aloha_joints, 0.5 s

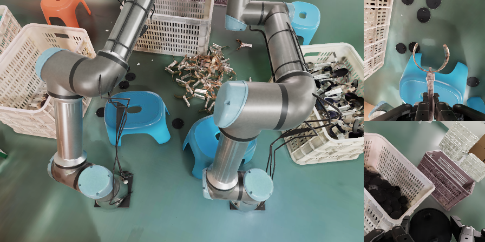R joints 87 -76 78 -147 -85 -221, 778 -190 496, 82 4 -57, 38 -78 50, 65. L joints 68 -57 36 -39 -92 144, 557 209 381, -48 16 -86, 18 -94 -28, 9. Camera -177 -20 1017, 48 1 -88, 2 -100 0
[1.181, -0.989, 0.634, -0.684, -1.604, 2.513, 0.10, 1.516, -1.329, 1.369, -2.573, -1.486, -3.849, 0.74]

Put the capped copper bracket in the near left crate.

[1.183, -0.989, 0.632, -0.684, -1.605, 2.514, 0.00, 1.560, -1.279, 1.403, -2.713, -1.429, -3.863, 0.28]
